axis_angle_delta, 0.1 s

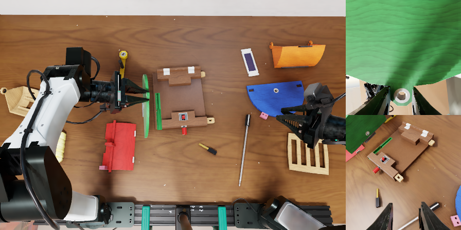R 251 -243 232, 46 71 -54, 74 -64 -21, 23. L 322 116 191, 10 -91 -41, 99 7 11, 20. Camera 63 34 786, 32 0 -95, 1 -100 0

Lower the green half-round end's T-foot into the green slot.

right position: 0.0 0.0 0.0; rotation: 0.81 -0.58 0.06 0.1; gripper: 2.2
left position: -1.4 -1.7 0.1; rotation: -0.90 0.43 -0.12 11.6; gripper: 0.8
